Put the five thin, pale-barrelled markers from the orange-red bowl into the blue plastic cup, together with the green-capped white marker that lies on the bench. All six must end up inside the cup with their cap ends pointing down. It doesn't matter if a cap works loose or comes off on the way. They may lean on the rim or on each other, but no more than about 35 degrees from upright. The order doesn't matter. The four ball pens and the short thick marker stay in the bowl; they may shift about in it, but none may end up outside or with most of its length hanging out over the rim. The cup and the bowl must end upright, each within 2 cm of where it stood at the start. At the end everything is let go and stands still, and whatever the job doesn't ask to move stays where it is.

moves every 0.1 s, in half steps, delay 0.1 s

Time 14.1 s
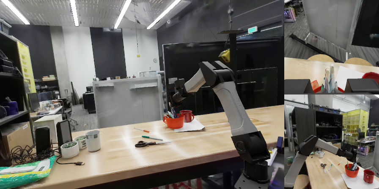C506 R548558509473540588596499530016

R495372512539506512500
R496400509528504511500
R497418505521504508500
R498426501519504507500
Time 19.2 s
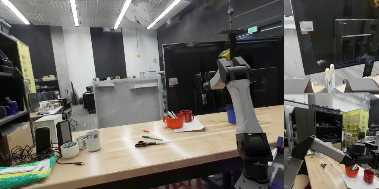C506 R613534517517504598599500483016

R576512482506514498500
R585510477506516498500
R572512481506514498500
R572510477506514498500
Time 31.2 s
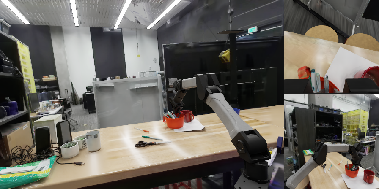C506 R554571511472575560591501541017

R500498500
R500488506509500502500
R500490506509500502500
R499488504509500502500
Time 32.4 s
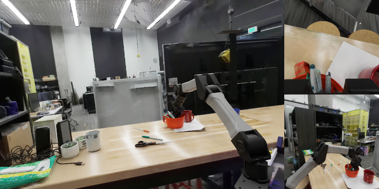C506 R553577510471576558591502542017

R504478505506502500500
R502484508
R501494504
hold
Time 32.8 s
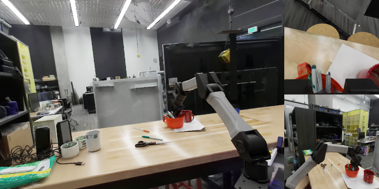C506 R553574510471574560591501542017

R502504499
hold
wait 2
R500502500498500501495
R500502500498500501495
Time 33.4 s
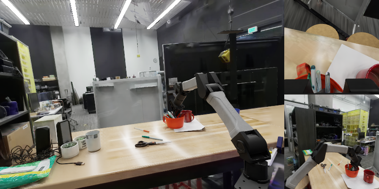C506 R553574510472574561591500542016

R500502500498500501492
R499502498498500501495
R499502498498500501495
R499502498498500501495
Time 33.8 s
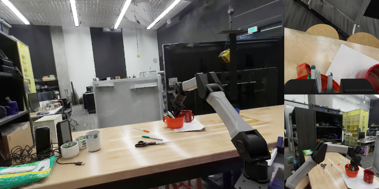C506 R553574510472574561591500542008

R499502498498500501495
R498502499500500500495
R498490501507500502505
R499478502512500507500
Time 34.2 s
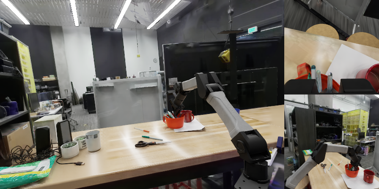C506 R554574510472575560591501542008

R499462504519500509500
R494448508526498511500
R489430520534498515500
R485414534541500519500
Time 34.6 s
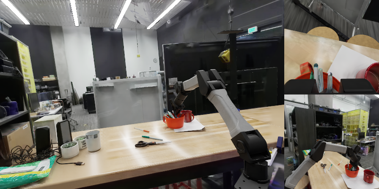C506 R553572509470571564591500542008

R484396538545504520500
R488386537545510520500
R493372527545520518500
R497364518542528515500
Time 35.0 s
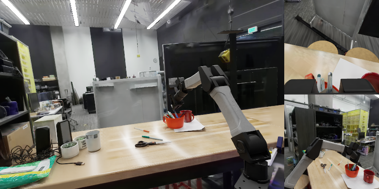C506 R552560513467557576592500540008

R503374512537532512500
R500386506531532512500
R499430504521524508500
R502468501510516505500
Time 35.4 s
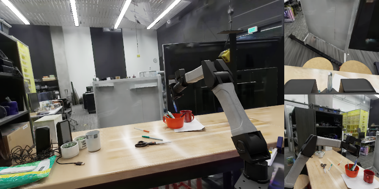C506 R551542514475541588596499528008

R507494502505510503500
R506504500502506501500
R504504501
R502504499
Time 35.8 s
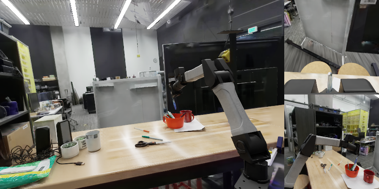C506 R552539515479539590597500523008

hold
R500492500
R500488500
R498486501
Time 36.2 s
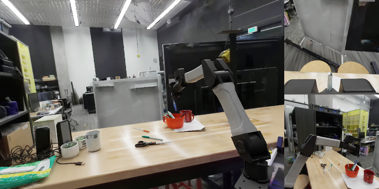C506 R552541515480539590598500522008

R500488500
R500494500
hold
hold
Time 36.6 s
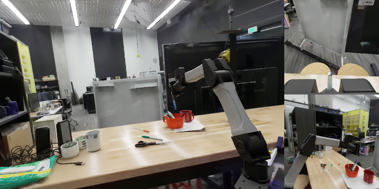C506 R552539515480537591598500522008

R499504498
R528500504500506500500
R559498510501512502500
R577496513503514503500
R598494515505518503500
R609492516506520505500
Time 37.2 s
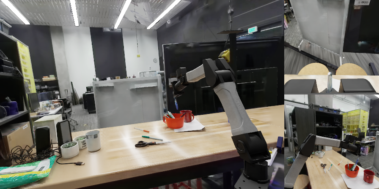C506 R558539516483537591598501518008

R602488514507518504500
R570490511507512504500
R566490506507512504500
R570490505507512504500
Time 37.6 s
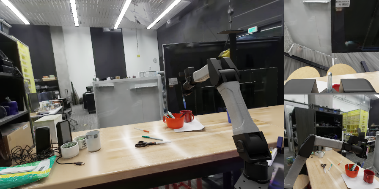C506 R573538518492534594600501508008

R587488504507516504500
R574488504507514504500
R578488502507514504500
R577488499507512504500
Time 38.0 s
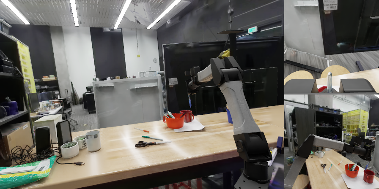C506 R583537519498532595600503501008

R584490496507514504500
R572492498505512503500
R574490495507512502500
R575490493507512502500
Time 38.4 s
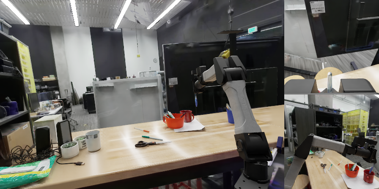C506 R597536518506529596600504492008

R582490489509514504500
R570490490507510504500
R574490489507512502500
R573488487509510502500
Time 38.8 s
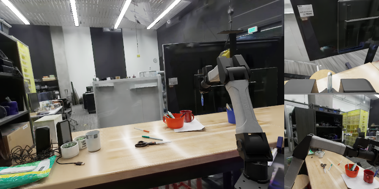C506 R609535517514526596599505484008

R580488483509512502500
R565490485507510502500
R570488484507510502500
R570488482509510502500
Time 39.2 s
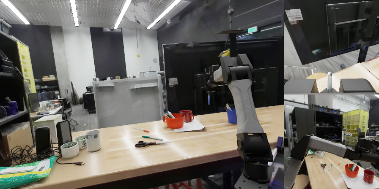C506 R620534514521523595597506477008

R581490477509512502500
R567492481507510502500
R569490478507512502500
R567490474509512502500
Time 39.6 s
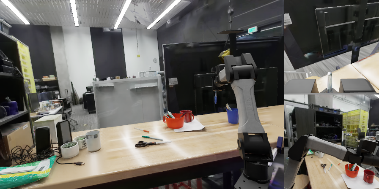C506 R632532511527520594595507471008

R577490470509512502500
R566492475507510502500
R569490472508510500500
R568490468508510500500
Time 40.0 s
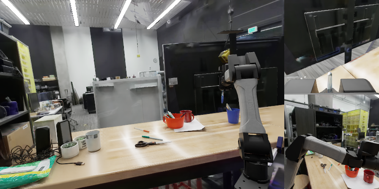C506 R643531507535517592593509464008

R572490462508512500500
R560490470508510500500
R561500468508510500500
R561512466508510500500
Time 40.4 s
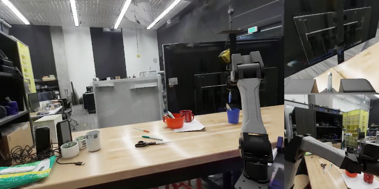C506 R653530502541514590590510457008

R558518469506510500500
R547542476506508500500
R532560487506504500500
R516558497
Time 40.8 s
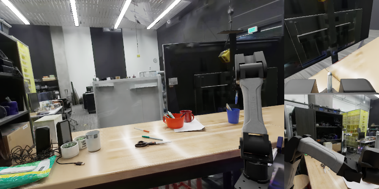C506 R661534497547512588587511452008

R509572504
R513582509
R513586509
R512604507495498504500
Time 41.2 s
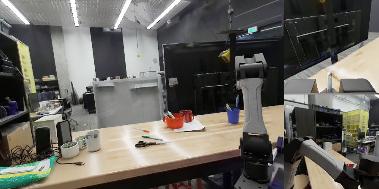C506 R661539496547508588587512452008

R510598505495498504500
R510586505
R512576505
R509570504
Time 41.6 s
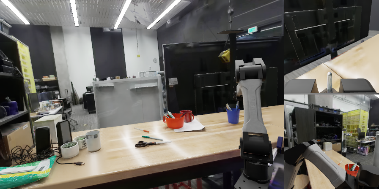C506 R661550497547509588587512452008

R509564504
R509562502
R509560502
R508564500495500504500
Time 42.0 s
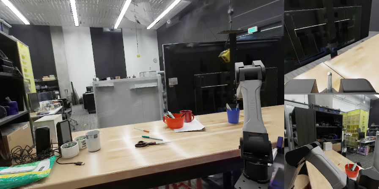C506 R662553497547508588587512453008

R508566500493500504500
R508568500493498504500
R508562498493498504500
R508558498493500504500
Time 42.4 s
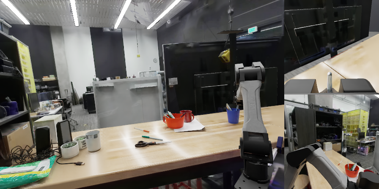C506 R662555497547507588587512453008

R508552498493500504500
R508548498493500504500
R508548498493500504500
R508550498493500504500
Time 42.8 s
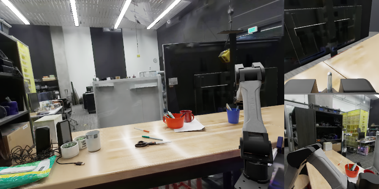C506 R662556497547507588587512453008

R507546496493500504500
R505532496495500504500
R501510498
R498496501
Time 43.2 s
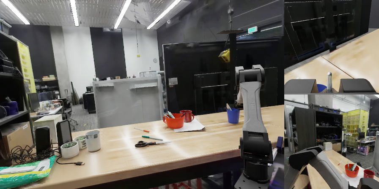C506 R663563497547511588587512452008

R498494501
R500494500
R500494500
R500494500
R500494500
R500494500
R500494500
R500494500
R500494500
R500494500502500499514
R500494500502500499506
R500494500
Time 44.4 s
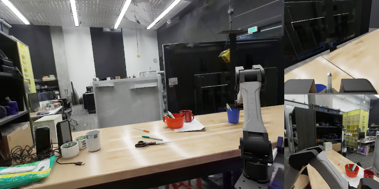C506 R663563497547511588587512452015

R500496500500500500493
R500498500500500500507
hold
hold
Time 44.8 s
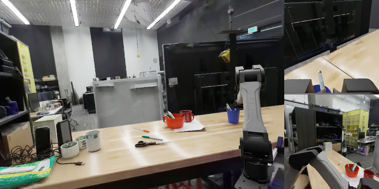C506 R663563497547511588587512452014

hold
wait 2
R490464486
R481430472
R454426486496492499500
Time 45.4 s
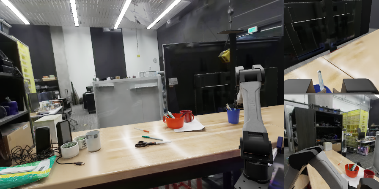C506 R662562496547511588587512452013

R434432511494486500500
R421468529488482501500
R406508544480478504500
R399522548478476504500
